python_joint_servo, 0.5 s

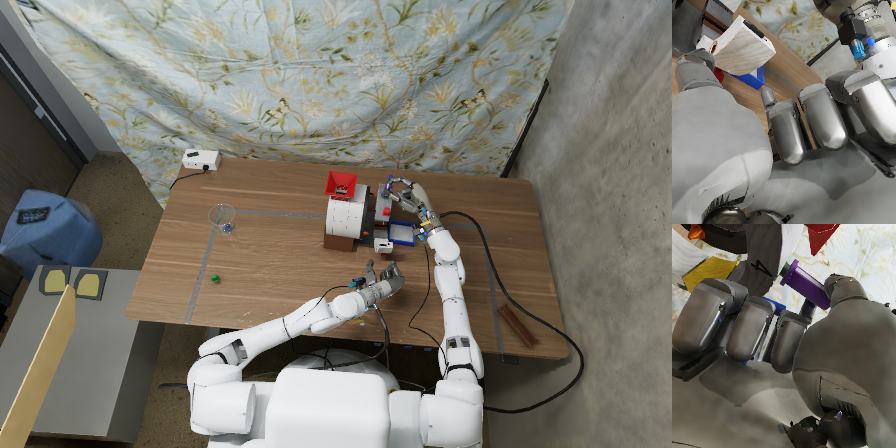R joints -33 -19 -11 -66 15 15 21, 720 -126 274, 20 98 0, -98 20 8, 15, tips -32 -159 231, -31 -184 232, -9 -152 134, 12 -153 130, 32 -157 124. L joints 32 26 63 -116 154 -36 -7, 523 -126 128, 99 6 -8, 5 -99 -10, 60, tips -61 135 229, -60 207 230, -23 155 127, -2 156 126, 18 164 119. Camera -106 5 1329, 54 2 -84, 6 -100 1
right.servo_j([-0.571, -0.338, -0.200, -1.157, 0.265, 0.261, 0.364])
right.gripper.move(0.015)
right.move_thumb(-0.032, -0.159, 0.231)
right.move_index(-0.031, -0.184, 0.232)
right.move_middle(-0.009, -0.152, 0.134)
right.move_ring(0.012, -0.153, 0.130)
right.move_little(0.032, -0.157, 0.124)
left.servo_j([0.562, 0.448, 1.101, -2.026, 2.687, -0.632, -0.114])
left.gripper.move(0.060)
left.move_thumb(-0.061, 0.135, 0.229)
left.move_index(-0.060, 0.207, 0.230)
left.move_middle(-0.023, 0.155, 0.127)
left.move_ring(-0.002, 0.156, 0.126)
left.move_little(0.018, 0.164, 0.119)

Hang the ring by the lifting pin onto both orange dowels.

right.gripper.move(0.000)
left.servo_j([0.538, 0.413, 1.127, -1.984, 2.699, -0.622, -0.119])
left.gripper.move(0.063)
left.move_middle(-0.023, 0.155, 0.128)
